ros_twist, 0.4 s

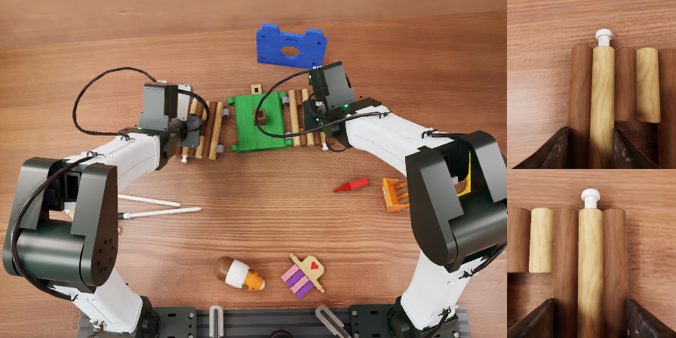R 448 -122 24, 52 1 -85, 4 -100 1, 46. L 427 188 28, 56 -8 -82, -13 -99 1, 31. Camera 50 10 786, 33 3 -94, -1 -100 -4

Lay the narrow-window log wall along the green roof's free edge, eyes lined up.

right_twist: {linear: {x: 0.001, y: -0.001, z: 0.001}, angular: {x: 0.00, y: 0.00, z: 0.00}}
right_gripper: {position: 0.001}
left_twist: {linear: {x: 0.001, y: 0.001, z: -0.001}, angular: {x: 0.00, y: 0.00, z: 0.00}}
left_gripper: {position: 0.000}
